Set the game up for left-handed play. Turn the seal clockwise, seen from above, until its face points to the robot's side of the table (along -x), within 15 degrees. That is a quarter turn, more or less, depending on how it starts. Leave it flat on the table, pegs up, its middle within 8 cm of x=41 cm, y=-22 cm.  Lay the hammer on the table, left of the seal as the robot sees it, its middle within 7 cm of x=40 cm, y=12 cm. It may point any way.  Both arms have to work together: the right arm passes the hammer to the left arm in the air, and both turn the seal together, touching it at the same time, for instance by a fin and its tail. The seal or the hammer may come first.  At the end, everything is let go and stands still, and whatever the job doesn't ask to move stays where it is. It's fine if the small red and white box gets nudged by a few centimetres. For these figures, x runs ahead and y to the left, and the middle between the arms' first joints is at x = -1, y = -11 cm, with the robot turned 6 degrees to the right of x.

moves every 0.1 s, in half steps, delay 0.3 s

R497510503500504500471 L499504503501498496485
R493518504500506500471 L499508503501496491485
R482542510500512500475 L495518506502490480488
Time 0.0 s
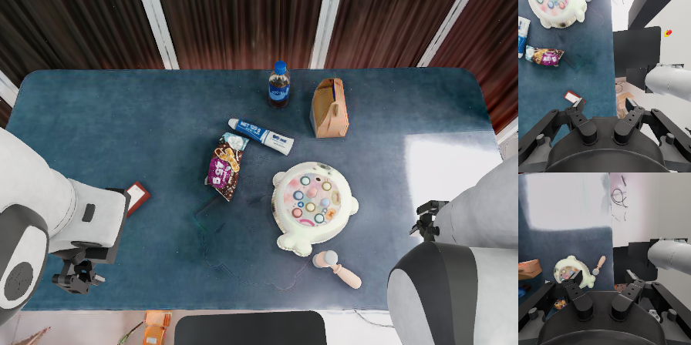C565 R566644278503600500492500400085e556561160 L441646283500600498491498400085e432561166

R475556514501518502484 L496524508502488474500
R472566517501520502494 L493528511504486472500
R474566518501520502500 L495528512504486472500
R483540514500514500500 L499520509505492482500
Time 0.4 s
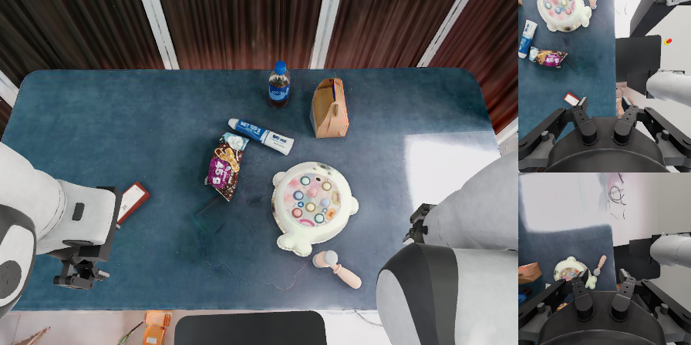C565 R563652279502600499483500401056e556559163 L440649284513599500498500400070e430561167

R483542512500514500500 L496520508504492480500
R479548515501518502500 L499520511503486476500
R483546512500512500500 L496518508502490480500
R481548514500514500500 L496520508502492480500
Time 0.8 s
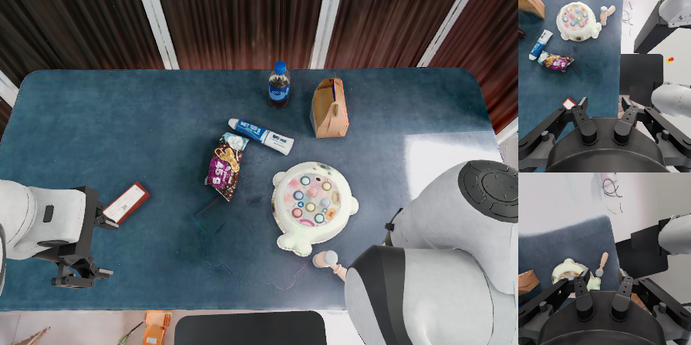C565 R558662282502600499471500404056e555556171 L439654286528596504506502400070e428560168

R478546515503520501500 L502520512504488474500
R480544510501512502500 L495520510504490480500
R484546509500512500500 L496522508503492484500
R485536513500516500500 L503512510502492480500
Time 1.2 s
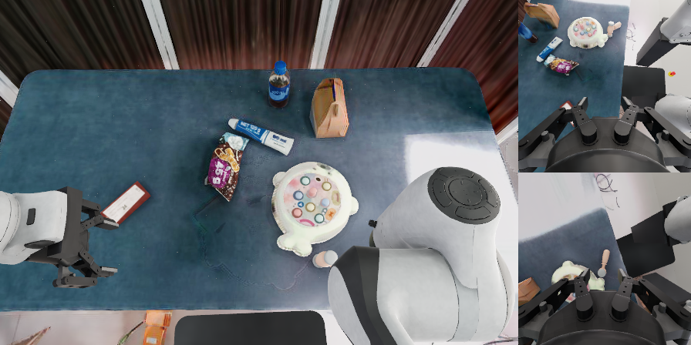C565 R554672285501600500459500409056e555554178 L439657287545589509516502401070e425560170

R479542513500512500500 L494518508504490478500
R488528508501506502500 L495514506501494489500
R492516509501506502500 L502506506502496493500
R492514507500508500500 L502506506501496491500
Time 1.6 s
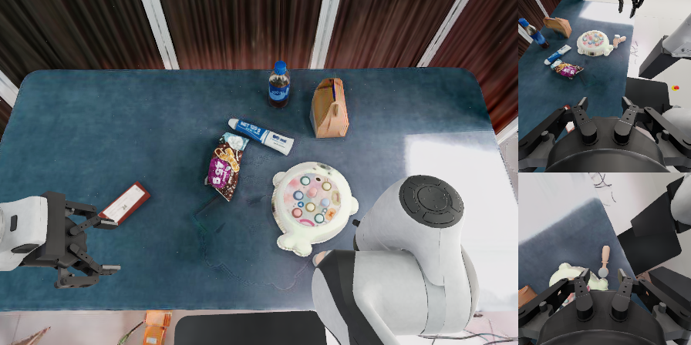C565 R550681286501600499451500413056e554553187 L437662288555582514522501403070e423559173

R488522508500508500500 L497510505503494489500
R492520507 L497510505501496491500
R495514506500504500500 L499506504500498494500
R495512506500506500500 L499506504501498496500
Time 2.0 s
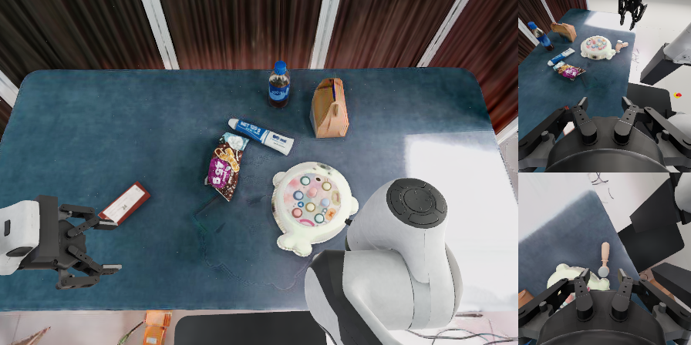C565 R548685287500600500447500415056e554552192 L437663289560578517526501403070e421559174

R494514506 L497504505502496493500
R494514506500504500500 L499506504502496493500e504494511
R495510504 L499508503e506494513
R497504503 L501504502
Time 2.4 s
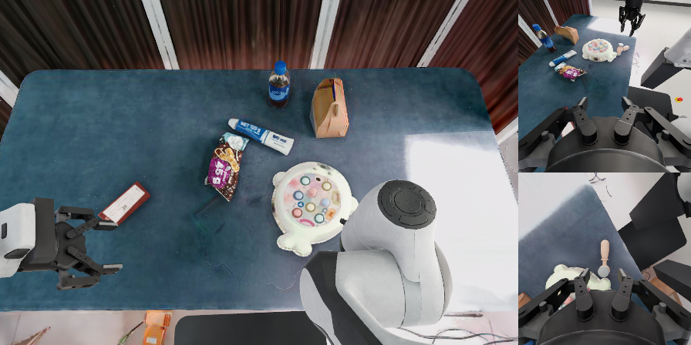C565 R547688288500600500444500417056e554552196 L437664290563576519528500404070e420558176

hold
hold
hold
hold
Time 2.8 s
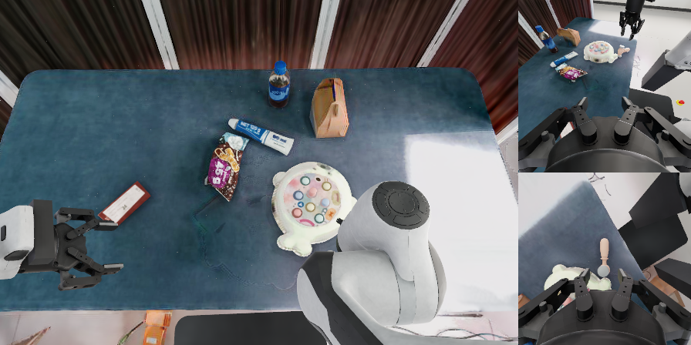C565 R546689289500600500443500418056e554552198 L437665290564575519529500404070e420558177

R508510498
R514520491
R528540483
R535552477
R526538483500502500500
R518540490
R515544493
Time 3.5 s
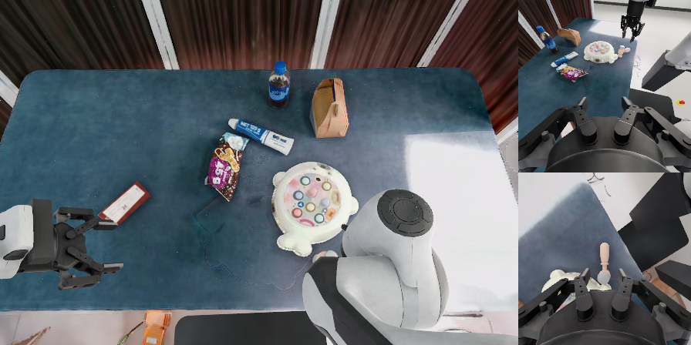C565 R551696285500600500443500418056e555553202 L437665290564575519529500404070e420558177

R519556488
R514532491
R504518501
R500520500
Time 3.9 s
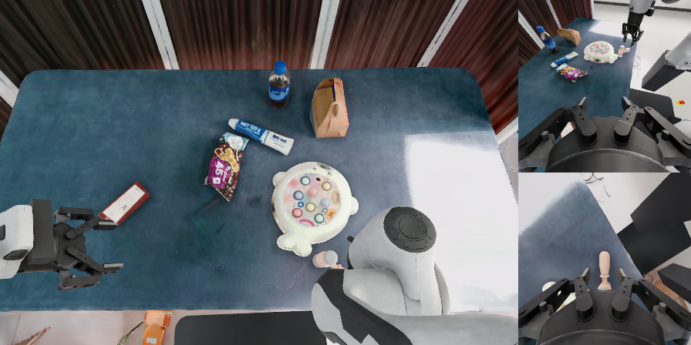C565 R555706283500600499442499418056e557553210 L437665290564575519529500404070e420558177

R501530497
R504528499
R503516503
R501514502
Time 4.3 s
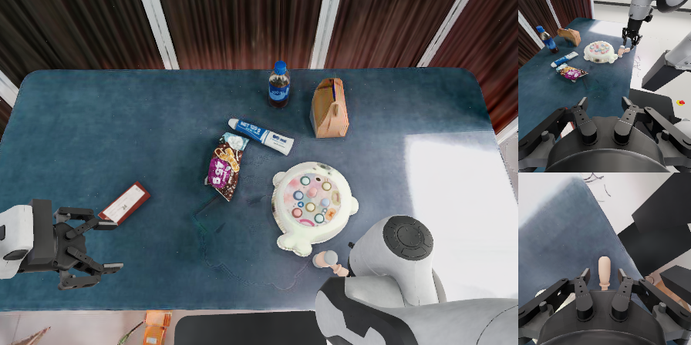C565 R555711282500600499442499418056e559555217 L437665290564575519529500404070e420558177

R502514499
R502516499
R500514500
R501510502
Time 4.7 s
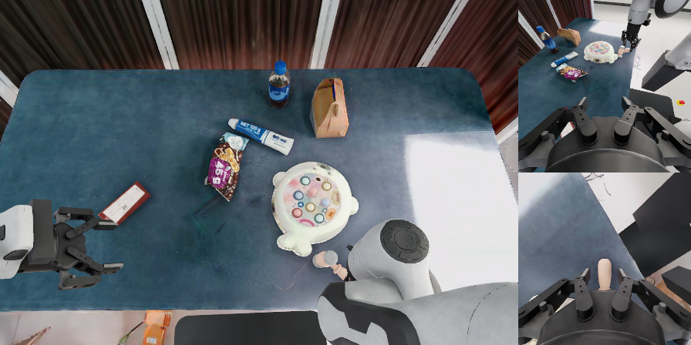C565 R556714283500600499442499418056e560557223 L437665290564575519529500404070e420558177

R501504502
hold
hold
hold
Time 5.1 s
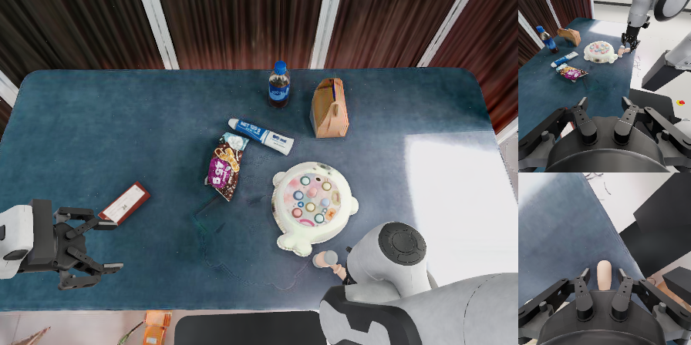C565 R556716283500600500442500418056e561558226 L437665290564575519529500404070e420558177

hold
hold
R500500500500500500460
R502500499500500500460
R502500499500500500460 L501502502
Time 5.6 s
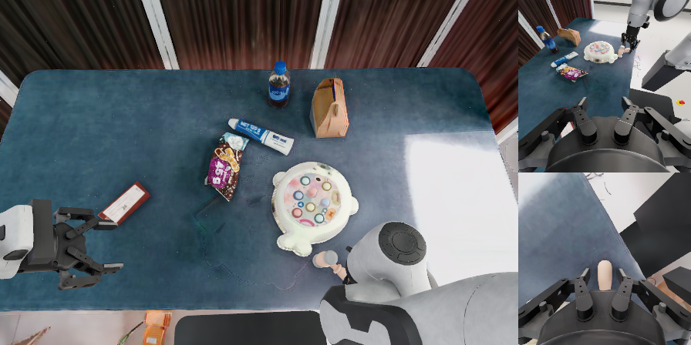C565 R556716283500600500442500418056e561558226 L437665290564575519529500404070e420558177

R500498500500500500460
R499498498500500500467
R499498498500500500474 L501502502
R499484498500500500474 L503502501
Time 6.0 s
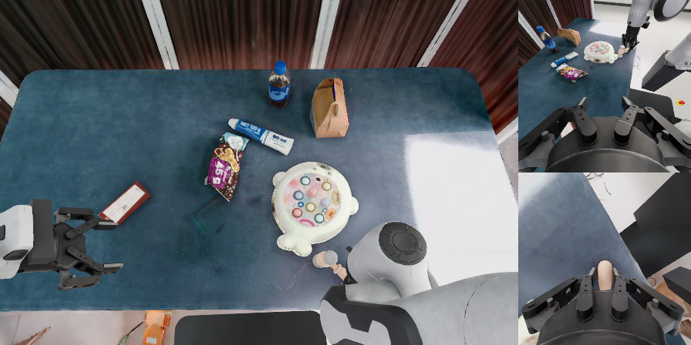C565 R556716283500600500442500418026e561558225 L437665290564575519529500404070e420558177

R500470500500500500474 L503502501
R496444501500498500490
R490432501500494500490 L501502502
R487436500
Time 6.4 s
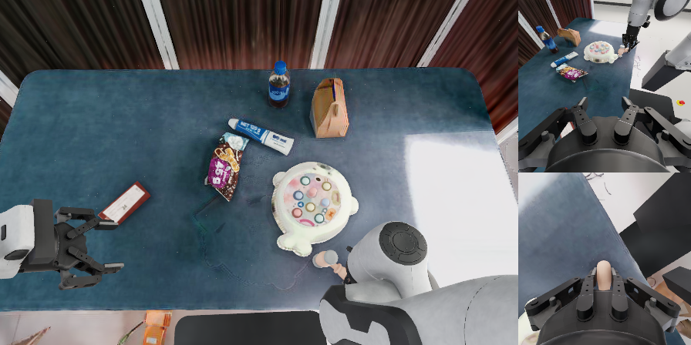C565 R556713283500600500442500418026e560556221 L438665290564575519529500404070e420557178

R479444500500490500490 L503502501
R471446503498484501490
R464440507499484503490
R451448511501482502490 Le510496505
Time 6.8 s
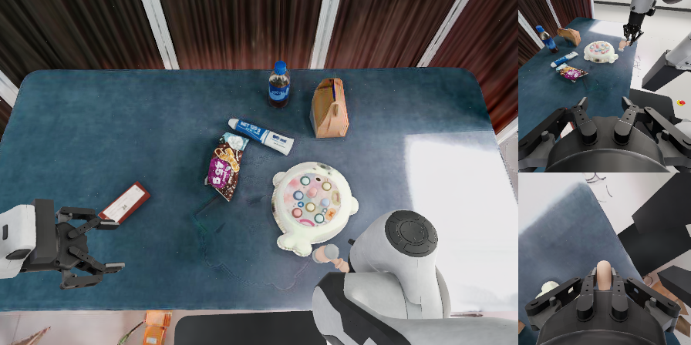C565 R553700283500600500447500415026e556553205 L438665290564575519529500404070e420557178

R441466512500480500490 L502502499e510496505
R440480510498482501490
R442488514498484501490
R440496516500482500490 L502500499
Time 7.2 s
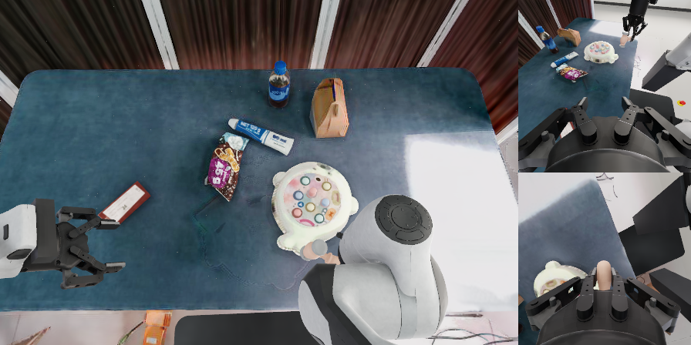C565 R543690285500600500460500408026e554552196 L438666290564575519529501404070e421557178

R429504516500482500490
R454502512500490500490
R458500513500490500490
R450500513500484500490
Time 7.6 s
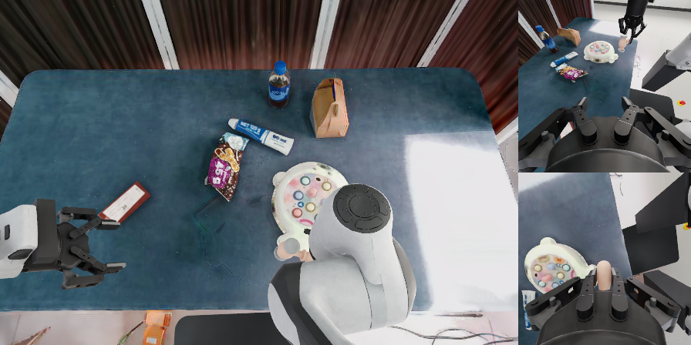C565 R530688288500600500473500404026e553552198 L438666290564575519529500404070e421557179

R426500517500480500490 L503500501
R452502513500488500490
R460502512499490498490
R450500513499484498490 L501502502
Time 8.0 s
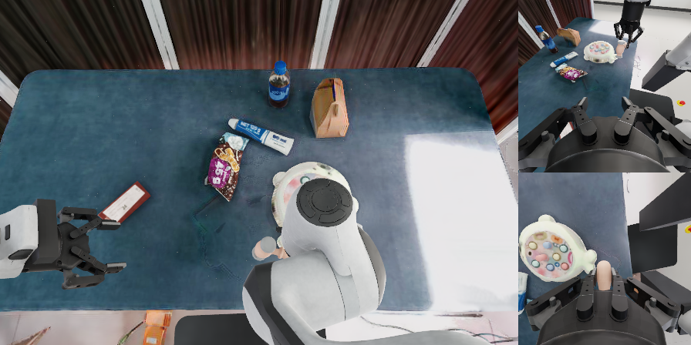C565 R518688290499600500484500401026e551553203 L438666290564575519529500404070e421557179

R424500517498482501490
R452500513498490501490
R462502514500490500490 L505506503
R450500513502484499490 L509510503e509494514
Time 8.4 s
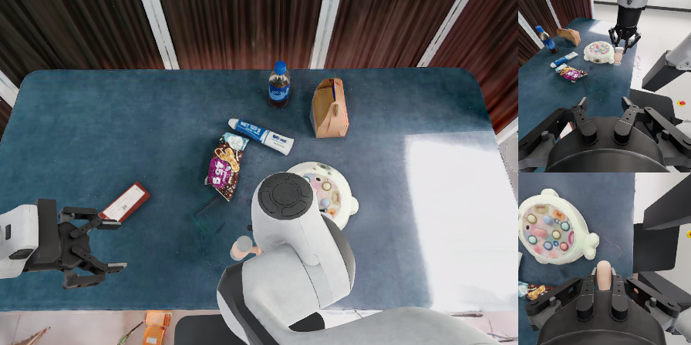C565 R506688293500600500495500400026e550554209 L438666290564575519529500404070e422557179

R423500515500480500490 L511514503e509494516
R452502513498490501490 L505508503
R460502514499490498490 L508512504
R448500516500484500490 L516518505
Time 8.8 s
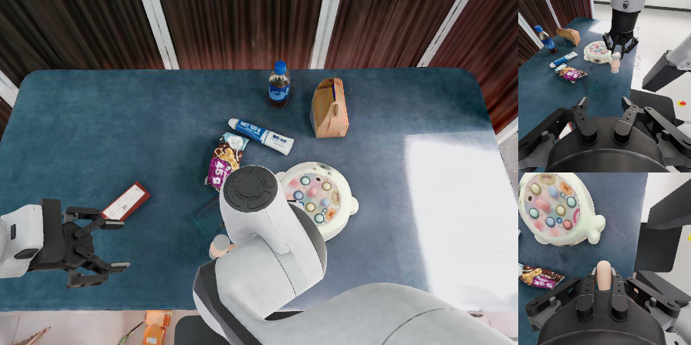C565 R495688295500600500507500400026e548555215 L440667291564575519528500404070e422556181

R423500515500482500490 L523526506
R452500513498490501490 L514516504
R462500514499490498490 L517520507
R452500513499484498490 L526530509
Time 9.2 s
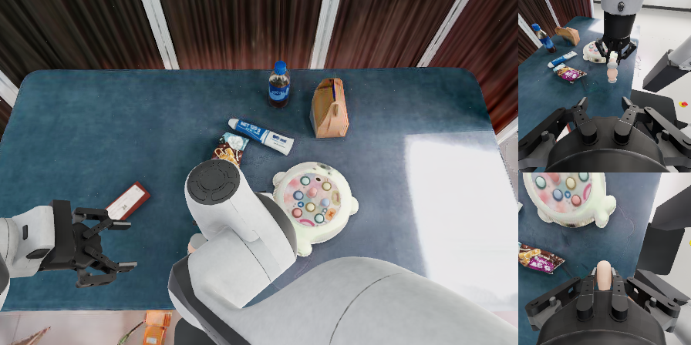C565 R483688297499600500517500402026e546558222 L443671292564575519528500404070e422555184

R441500512500486500490 L530538509
R469502509500494500490 L524530511
R498502507 L518520511
R499500503 L518520509
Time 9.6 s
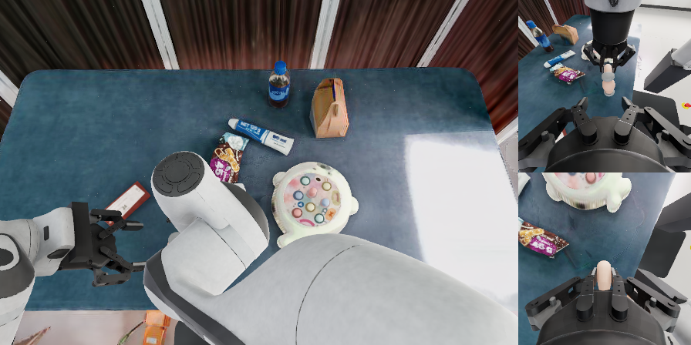C565 R473688300500600499527499404026e544560228 L448677293563575519528500404070e422554191

R494500502500498500490 L517520507
R494500502 L513514507
R497500503 L510510505
R497500503 L508510504
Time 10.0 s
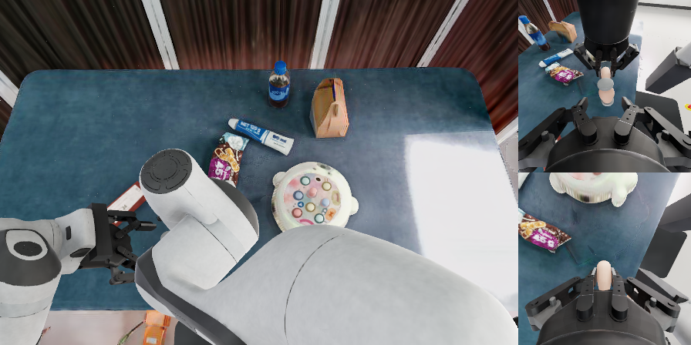C565 R472688300500600500528500404026e543561230 L452681294564575519529500404070e423553198

R497500503 L508510506
R496502501 L508512506
L508508506
L503504503
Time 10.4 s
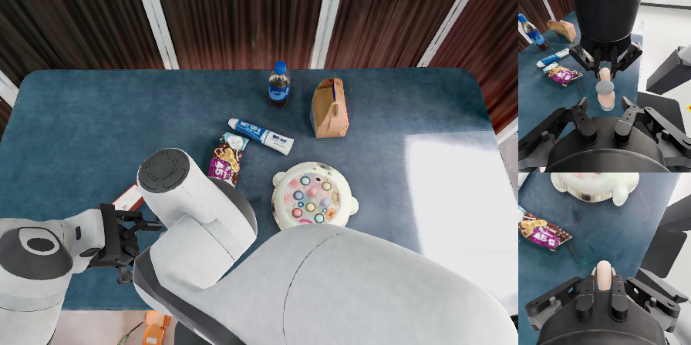C565 R472688301500600500528500404026e543561230 L454683295564575519529500404070e424553201

hold
hold
hold
hold
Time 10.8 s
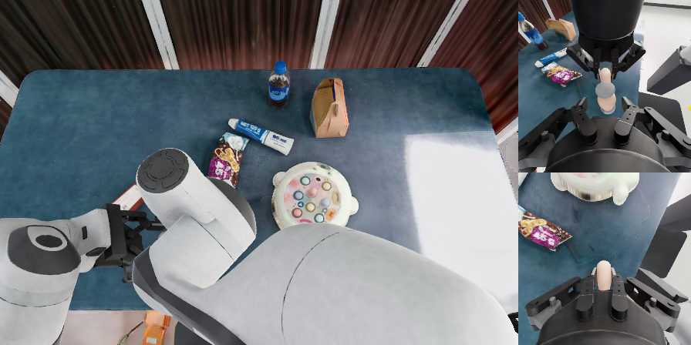C565 R471688301500600500528500404026e542562230 L455685295564575519529500404070e425553204

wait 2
L501500502499500498460
L503500501499500498460
L500500500500500500460
L502500499500500500460
L500500500500500500460
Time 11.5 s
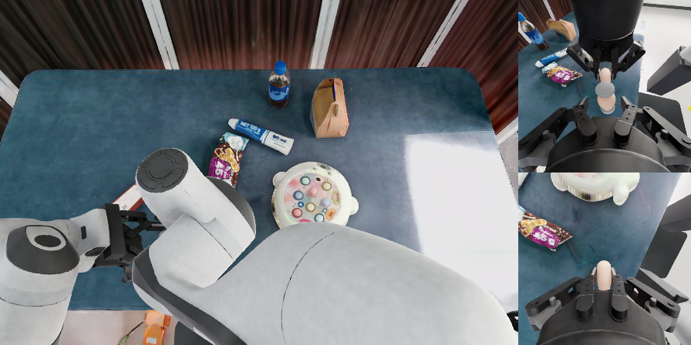C565 R471688301500600500528500404026e542562231 L455685295564574519529500404058e425553204

L502500499500500500460
L501498502500500500467
L501500502500498500467
L501500502500498500467
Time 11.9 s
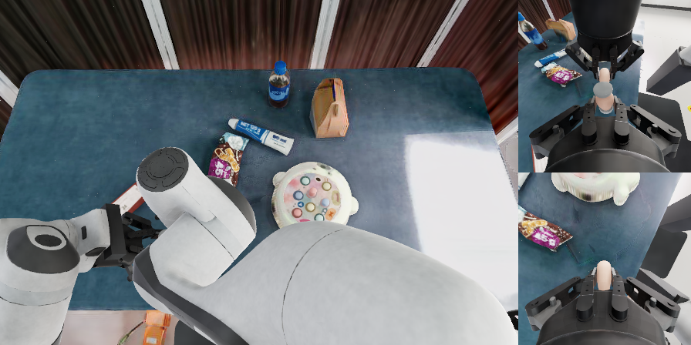C565 R472688301500600500528500404026e542562231 L455685295564574519528500404033e425553204

hold
hold
hold
hold
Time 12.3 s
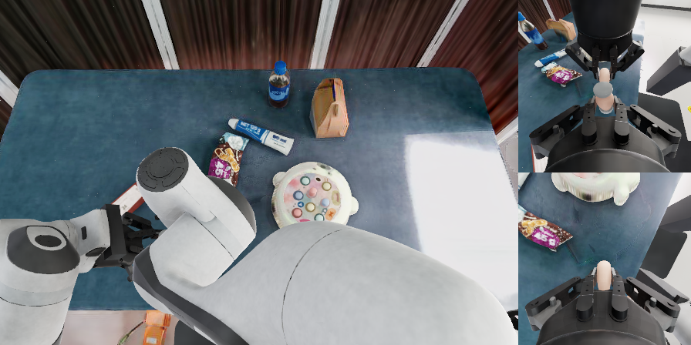C565 R472688301500600500528500404026e542562231 L455685295564574519529500404033e425553204

hold
R497498499500498500540
R497498499500498500540
R497498499500500500540
R503498503500502500535
R513492507500500500526 L499502498
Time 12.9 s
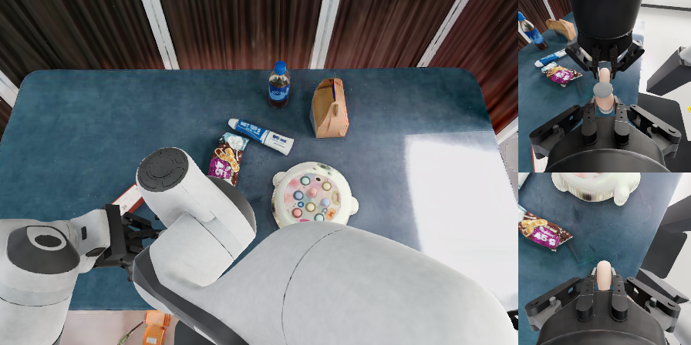C565 R471688300500600500530500404035e542562231 L455685296564574520529500404033e425553204

R519488507500500500517 L497504499
R537474512500498500508 L484512501
R551466518500494500500 L470520503
R540474515 L473516502
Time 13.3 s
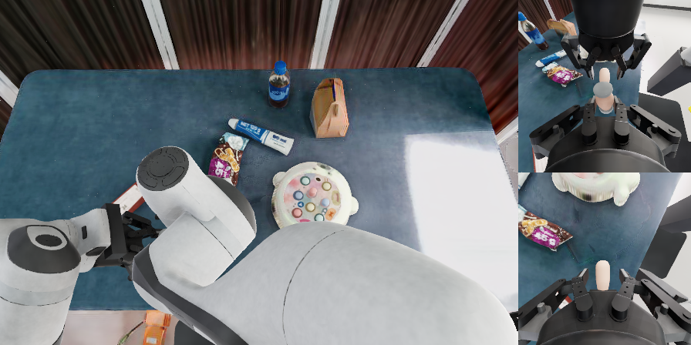C565 R473687301500600500528500404070e543561229 L455685295564574520529500404033e425553205

R529484520498486501500 L468522504
R527492527496476501500 L455530503
R531492545496470501500 L443540505
R526496549496464501500 L449536505
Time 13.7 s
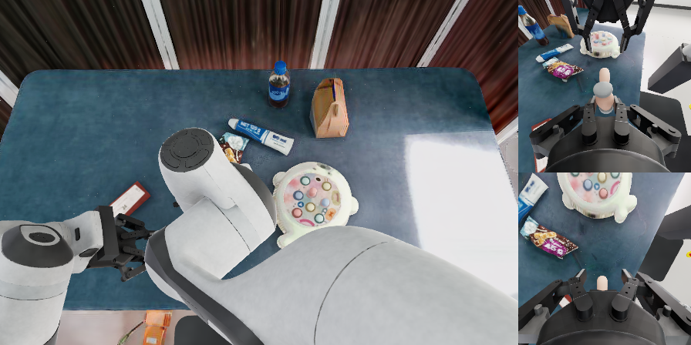C565 R481682304500600499535499406070e546559226 L450689296564575520529500404033e426553211

R512504540496462501500 L454532506
R515502541496464501500 L449534505
R520500544496464501500 L451534505
R516500539496468499500 L459534504
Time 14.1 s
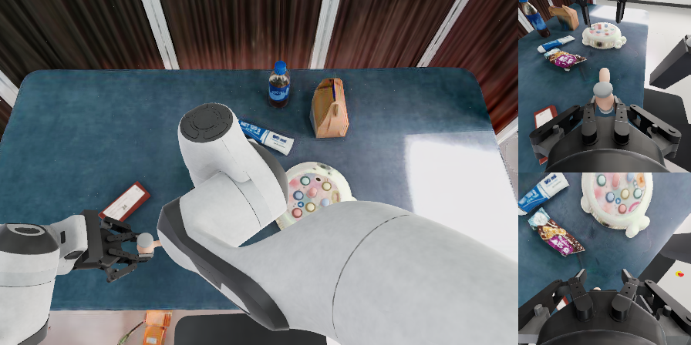C565 R486681313500600497558497419070e548561230 L438697296564575519529500404033e428555222

R508502527497478499500 L474524504
R505500517500484500500 L484522503
R507500515500488500500 L492522502
R509502514498490501500 L494526500
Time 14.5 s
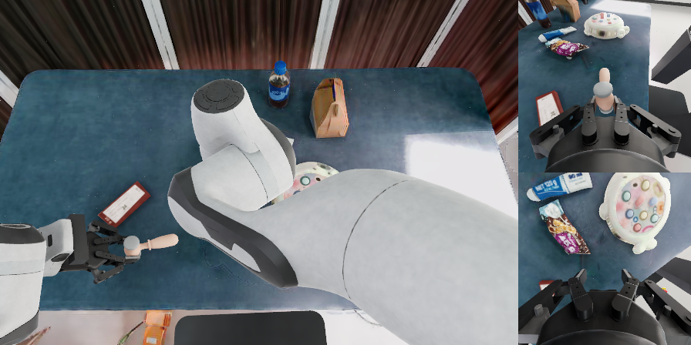C565 R490681321501600494575496434070e549563235 L430704297564575519529500404033e430558233

R504502513498490501500 L494522502
R501502510500492500500 L495514504
R502500508500494500500 L494512500
R503500510500494500500 L496512499
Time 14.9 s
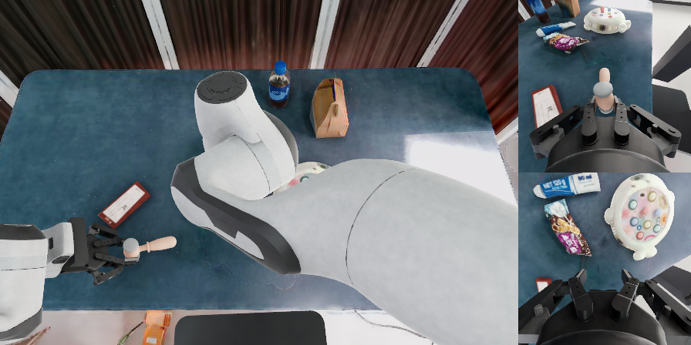C565 R491681323500600493580496440070e549564237 L429708297564575519529500404033e431560239

R504500511498494501500 L494514502
R503502510499494498500 L497514503
R502502506 L496508501
hold
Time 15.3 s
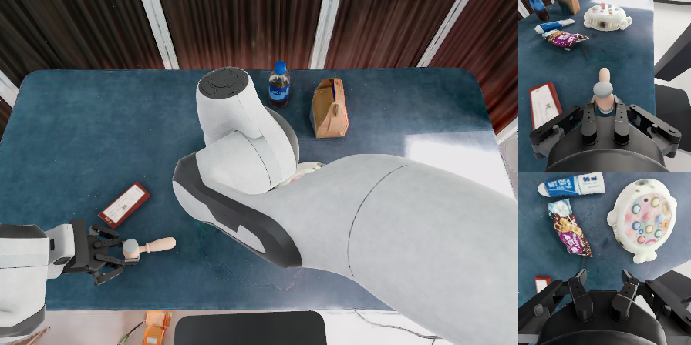C565 R491681325501600493583496444070e549565238 L428711297564575519529500404033e432562242

hold
hold
hold
R501502504500496500500 L500498500500502500529
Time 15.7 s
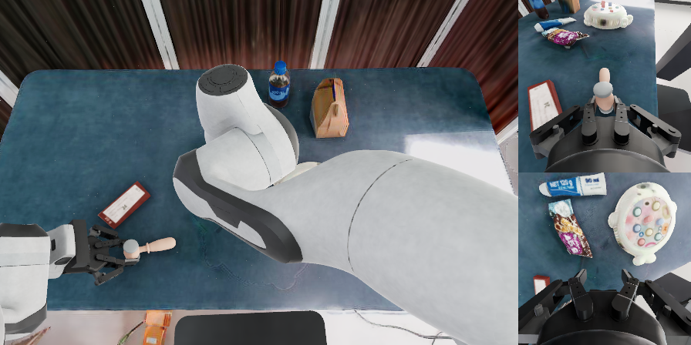C565 R492681325501600493584495445070e549565239 L427712297564574520529500404033e432563244

R504502505498492501500 L500498500500502500529
R510506512498484501500 L500498500500500500529
R513508515498476501500 L500500500500500500522
R514510519496474501500 L499494498500500500513
R514508517496472501500 L497486499
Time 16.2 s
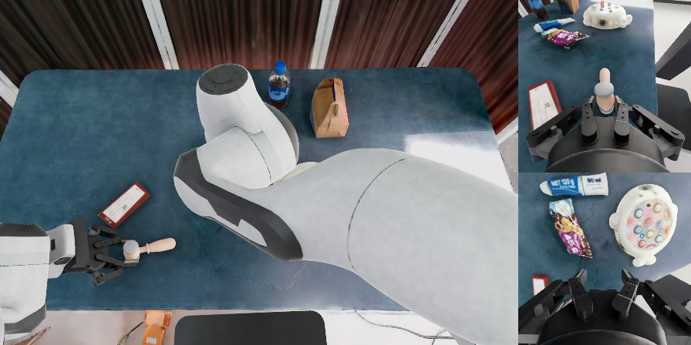C565 R492681326502600492587495451070e550566241 L427712297564574519529500404049e432563244

R516508518496472501500 L492460496
R515508516498472501500 L488440495
R513508515498474501500 L490426495
R511508515498478501500 L494428494
